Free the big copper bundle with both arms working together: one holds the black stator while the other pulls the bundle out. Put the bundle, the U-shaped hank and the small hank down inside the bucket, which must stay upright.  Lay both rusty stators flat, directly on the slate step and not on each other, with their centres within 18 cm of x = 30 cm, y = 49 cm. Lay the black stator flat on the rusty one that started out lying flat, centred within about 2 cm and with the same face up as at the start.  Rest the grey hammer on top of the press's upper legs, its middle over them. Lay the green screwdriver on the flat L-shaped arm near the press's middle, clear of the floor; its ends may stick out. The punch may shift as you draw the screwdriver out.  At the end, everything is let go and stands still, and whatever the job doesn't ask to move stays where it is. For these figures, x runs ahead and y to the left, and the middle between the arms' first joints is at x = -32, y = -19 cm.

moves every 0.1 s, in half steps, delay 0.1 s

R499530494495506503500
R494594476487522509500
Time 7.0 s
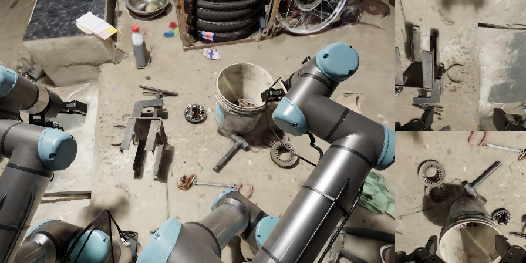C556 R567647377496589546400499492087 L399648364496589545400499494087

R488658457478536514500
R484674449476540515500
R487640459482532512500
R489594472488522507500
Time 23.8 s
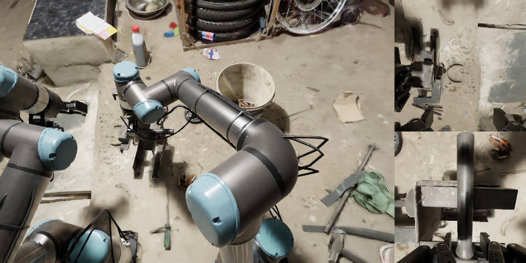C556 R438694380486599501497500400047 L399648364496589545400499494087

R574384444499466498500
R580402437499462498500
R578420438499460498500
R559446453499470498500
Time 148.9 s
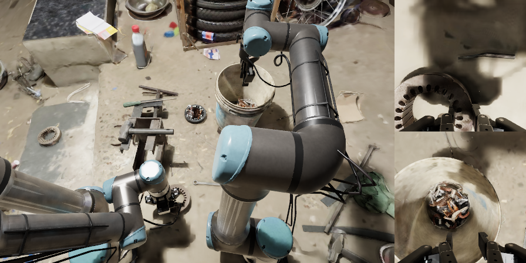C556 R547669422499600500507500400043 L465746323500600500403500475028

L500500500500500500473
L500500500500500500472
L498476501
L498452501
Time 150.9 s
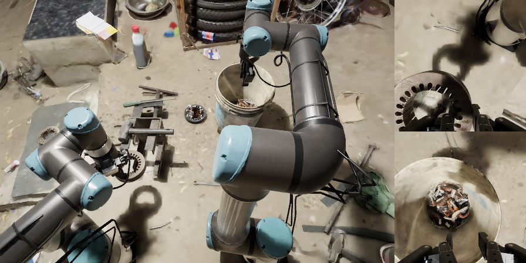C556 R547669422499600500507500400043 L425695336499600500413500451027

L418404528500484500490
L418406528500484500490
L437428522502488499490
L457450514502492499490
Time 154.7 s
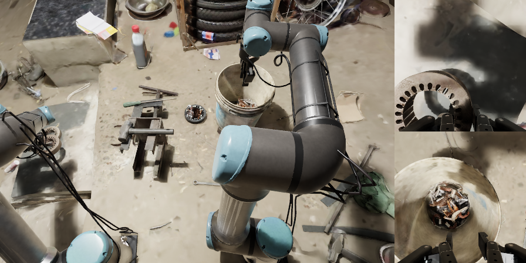C556 R547669422499600500507500400043 L298756390500600500417500444027

L424574459
L455542476
L475520488
L486508496
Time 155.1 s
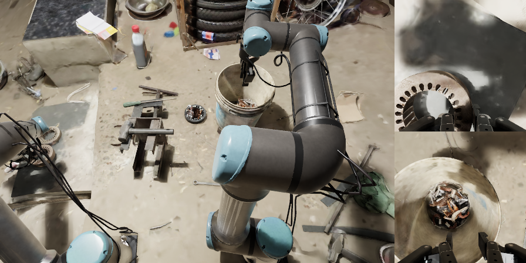C556 R547669422499600500507500400043 L288767384500600500417500444027

L491502500
L495498503
L496496502
L497496504
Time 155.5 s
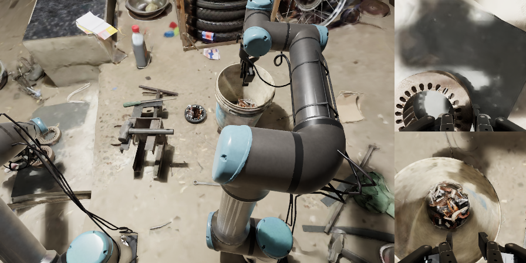C556 R547669422499600500507500400043 L286768383500600500417500444027

L499496503
L499496503
L499498503
L499500503
L499502503
L499504503
L499504503
L499504503
L499504503
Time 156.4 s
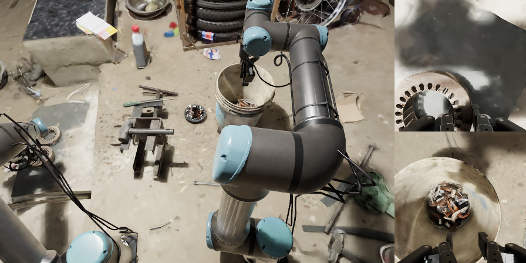C556 R547669422499600500507500400043 L286769383500600500417500444027

L499506503
L499506503
L499506503
L499504503
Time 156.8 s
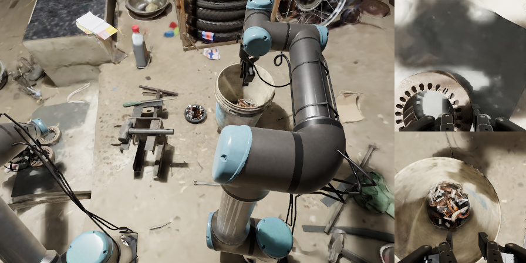C556 R547669422499600500507500400043 L286770383500600500417500444027

L499504503
L499504503
L499504503
L499504503
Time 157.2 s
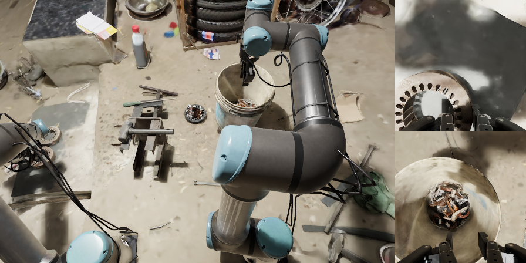C556 R547669422499600500507500400043 L286771383500600500417500444027

L499504503
L499504503
L499504503
L499504503
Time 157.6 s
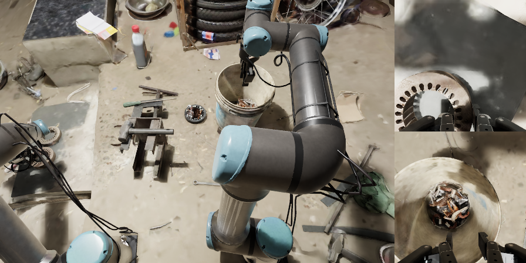C556 R547669422499600500507500400043 L286772383500600500417500444027

L499504503
L501504502
L500500500
L500500500
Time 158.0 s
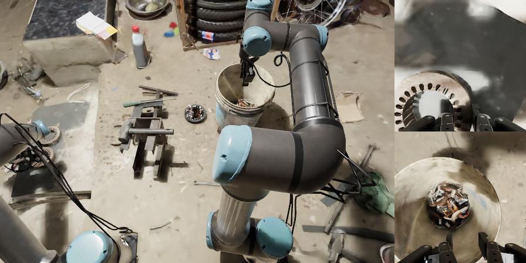C556 R547669422499600500507500400043 L286772384500600500417500444027

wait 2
L500498500500500500522
L500498500500500500522
L500498500500500500522
L500498500500500500522
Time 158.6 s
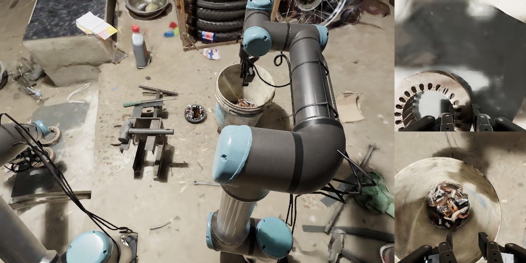C556 R547669422499600500507500400043 L286772384500600500417500444027

L500472500500500500522
L502446499500500500507
L518408504503502501500
L533378507504504503500
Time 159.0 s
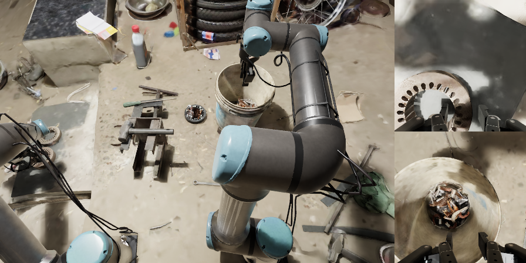C556 R547669422499600500507500400043 L286770384500600500417500444049

L574374515509510504500
L608378524512514505500
L633386528517518507500
L611416524514516506500
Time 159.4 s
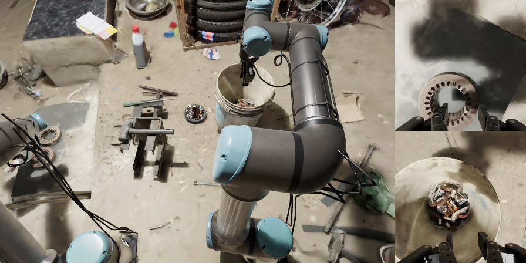C556 R547669422499600500507500400043 L293755385498600504416500446049

L618420525514516506500
L625418526517518507500
L639412530517520507500
L651404532520522507500
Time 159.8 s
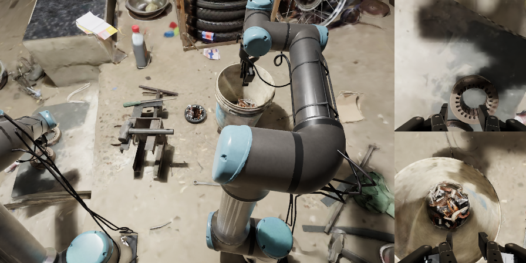C556 R547669422499600500507500400043 L307745388496599511412501453049

L620426524514516506500
L622424525517518507500
L628422527517518507500
L640412532520520507500
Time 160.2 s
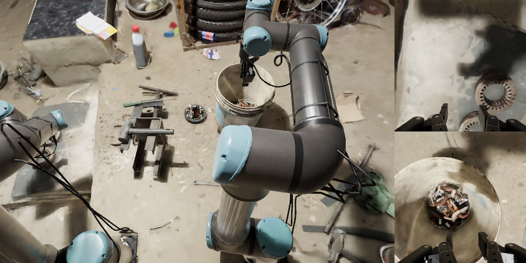C556 R547669422499600500507500400043 L323734392494598518408502460049

L651406532521522509500
L618426525515518508500
L622424525515518508500
L625422526517518507496
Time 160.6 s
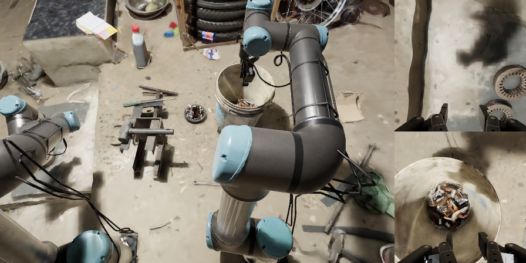C556 R547669422499600500507500400043 L339724396493596527405502468049

L639412530520520507500
L651406532521522509495
L620426524517518507490
L622424525517518507500
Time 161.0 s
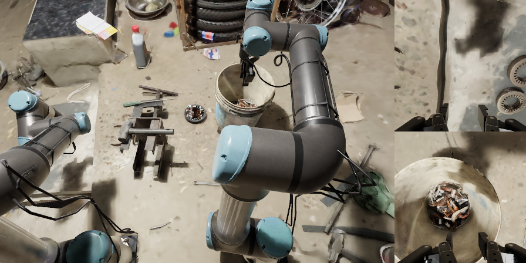C556 R547669422499600500507500400043 L355714399492594534403501476046

L627422525518520508500
L638414528520522507500
L650406530521524509500
L617426523517518507500
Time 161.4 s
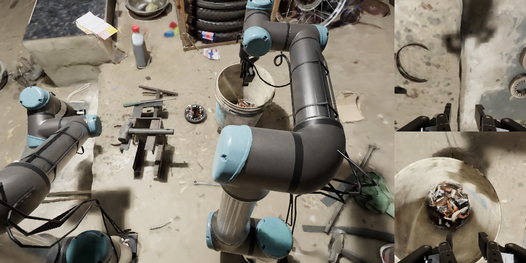C556 R547669422499600500507500400043 L370704403492590542401499484039

L622424525517518507500
L627422525518518508500
L640414529520520507500
L650406530521522509500
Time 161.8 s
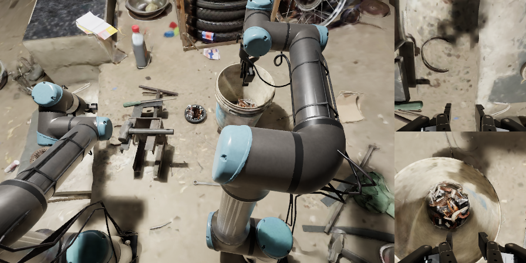C556 R547669422499600500507500400043 L385694406493587550400497492039

L617426523517518507500
L621424523517518507500
L625420526517520507500
L639410530520520507500
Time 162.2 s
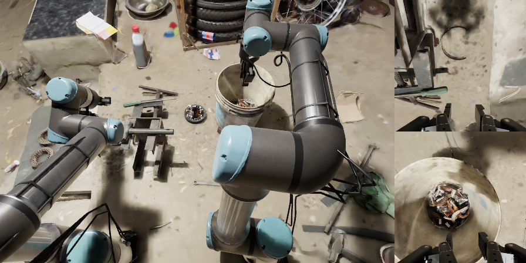C556 R547669422499600500507500400043 L401684410495582557400494500039

L651404532521522509500
L620424524515518508500
L622422525517518507500
L627418525517518507500
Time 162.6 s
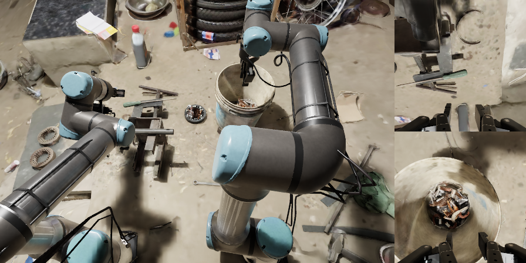C556 R547669422499600500507500400043 L417674413497577564401490508039

L640410529520520507500
L651402532521522509500
L620424524515518508500
L622422525515518508500
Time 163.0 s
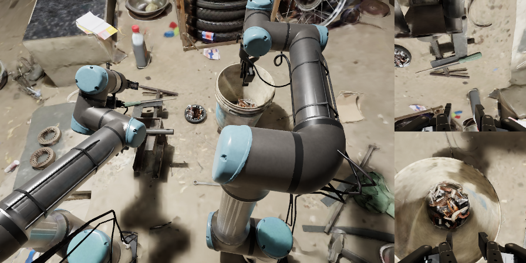C556 R547669422499600500507500400043 L433664417500572570402486515039

L627422525515518508500
L640414529518520508500
L651406532521522509500
L620426524515516508500
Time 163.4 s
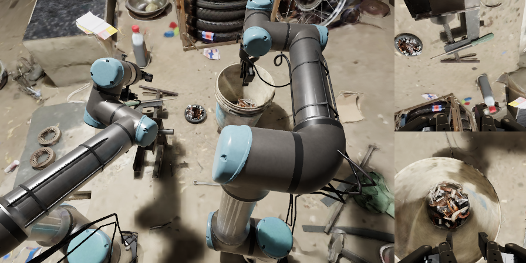C556 R547669422499600500507500400043 L448654420504567574404482521039

L622422525517518507500
L622424525514516506500
L630418526517518507500
L602436520512514505500
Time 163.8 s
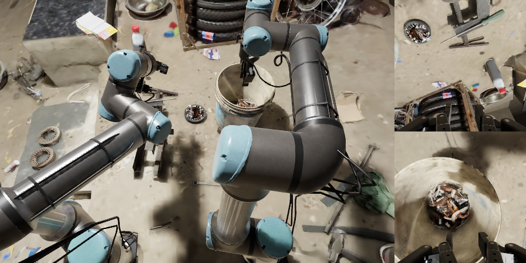C556 R547669422499600500507500400043 L463644423507562578406477527039

L571456514509510504500
L542476507505506502500
L522488504
L512496501
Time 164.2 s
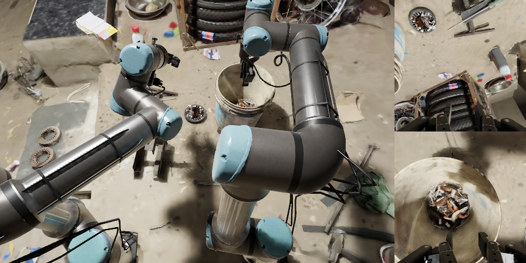C556 R547669422499600500507500400043 L473638425510558581408474530039

L507498501
L504500500
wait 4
L510514501
L533550507
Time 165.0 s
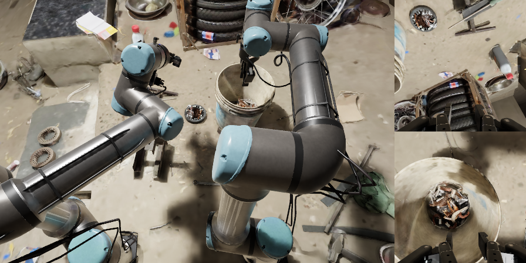C556 R547669422499600500507500400043 L474637426510558581408474530039

L565606511
L597672507498498501500
L623732497
L601696493
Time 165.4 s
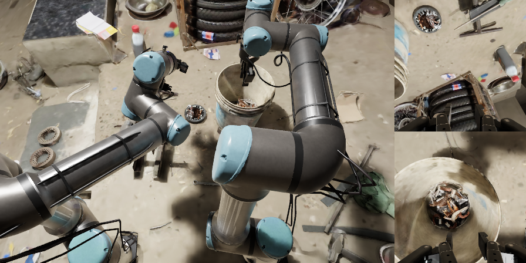C556 R547669422499600500507500400043 L481648427510558581408474530039

L605726475
L600746458
L577700461
L570716444
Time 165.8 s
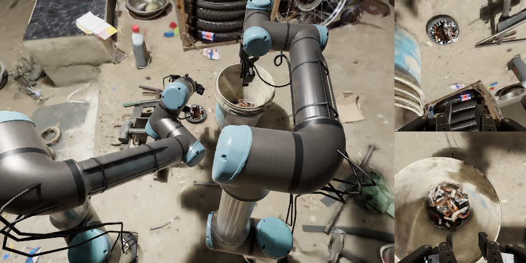C556 R547669422499600500507500400043 L495675425510558581408474530039

L558716430
L546716421
L534694420
L520650435
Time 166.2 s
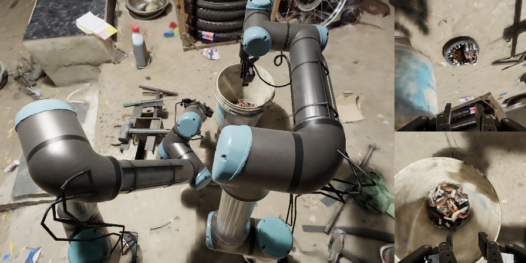C556 R547669422499600500507500400043 L503701417510558581408474530039

L509598454
L503558471
L499530485
L498514492
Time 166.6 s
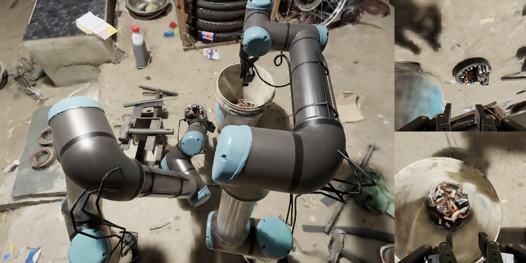C556 R547669422499600500507500400043 L505715411510558581408474530039

L498508496
L499504498
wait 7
L505518527
L518560588
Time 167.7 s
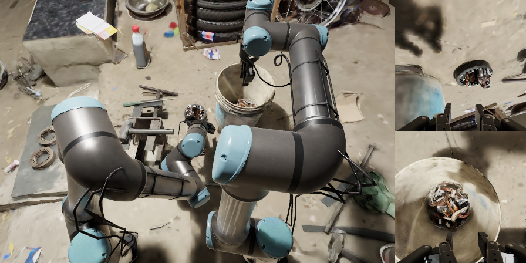C556 R547669422499600500507500400043 L505717410510558581408474530039

L521604650
L518616665
L511596635
L503566589
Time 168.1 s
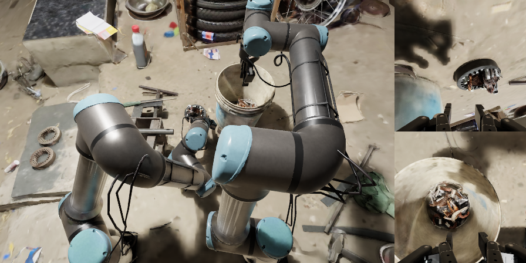C556 R547669422499600500507500400043 L507726424509559580408474530039

L500536550
L500516525
L500506513
L499502507
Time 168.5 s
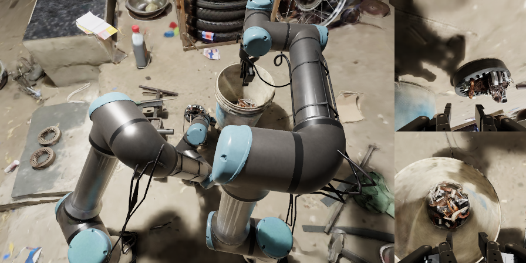C556 R547669422499600500507500400043 L507732432509559580408474530039

L500500504
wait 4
L500506504
L500516509
L500524513500498500500
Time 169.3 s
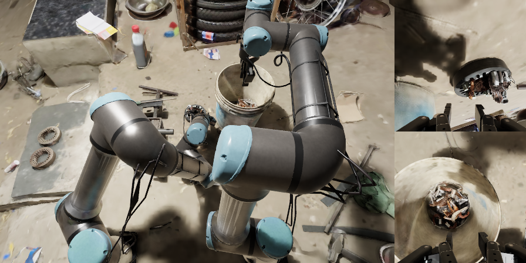C556 R547669422499600500507500400043 L507733433510558581408474530039

L500528516
L500530516500496500500
L499528514
L499526514
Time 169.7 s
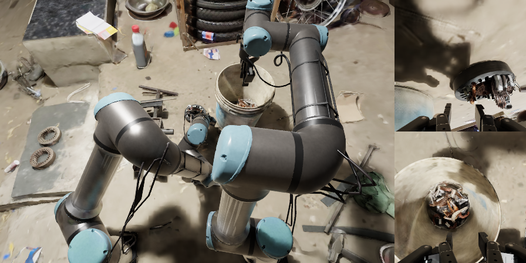C556 R547669422499600500507500400043 L507736435509558581408474529039

L499524512
L499520512
L500518509
L500518509
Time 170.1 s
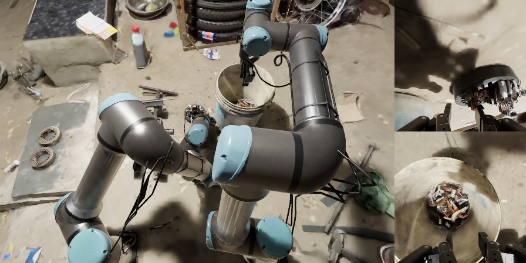C556 R547669422499600500507500400043 L507739436508558581408474528039

L501516506
L501516506
L501514506
L500512504
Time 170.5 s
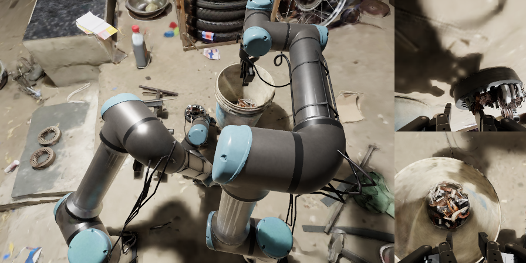C556 R547669422499600500507500400043 L507741437508558581408474528039

L500510504
L500510504
L500508504
L499508503
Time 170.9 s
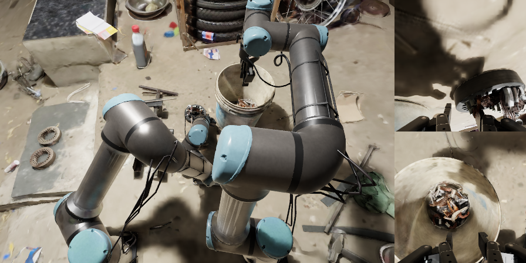C556 R547669422499600500507500400043 L507742438508558581408474528039

L499508503
L499508503
L501508502
L501508502
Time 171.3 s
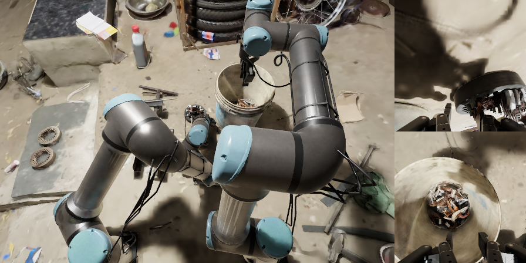C556 R547669422499600500507500400043 L507743438508558581408474528039

L501508502
L499508503
L500508504
L500508504
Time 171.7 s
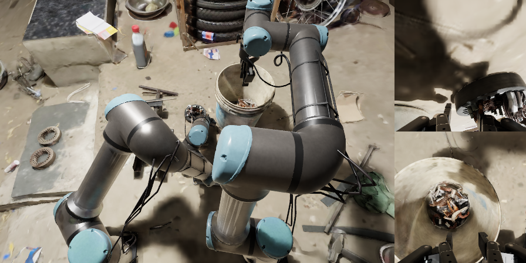C556 R547669422499600500507500400043 L508744438508558581408474528039

L499506503
L501504502500500500461
L500504500500500500461
L500502500500500500461
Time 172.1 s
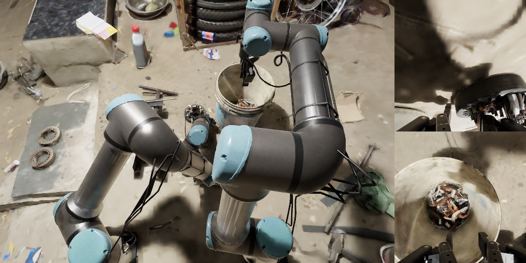C556 R547669422499600500507500400043 L508744439508558581408474528039

L499502498
L499502498500500500470
L501502497500500500473
L501502497500500500473
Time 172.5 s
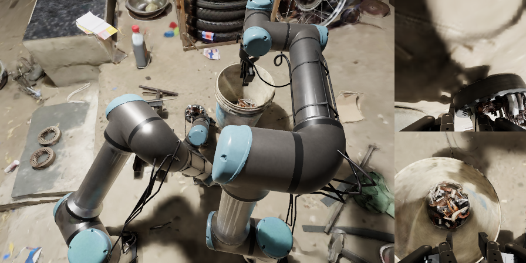C556 R547669422499600500507500400043 L507744439508558581407474528027

L499502498500500500473
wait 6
R485482506498508501500
R468464513496516502500
R443436521494528501500
R423416530492538502500
R407400534490546503500
